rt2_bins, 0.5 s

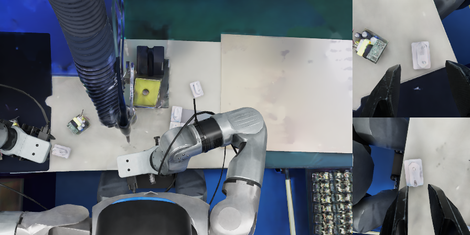R 114 14 68, -5 33 -94, 99 16 0, 19. L 149 254 67, -18 -47 -86, -94 34 1, 44. Camera 142 -4 857, 10 -8 -99, -1 -100 8

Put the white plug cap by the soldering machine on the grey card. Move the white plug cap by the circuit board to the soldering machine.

0 125 134 107 128 128 129 153 124 122 107 128 128 128 151
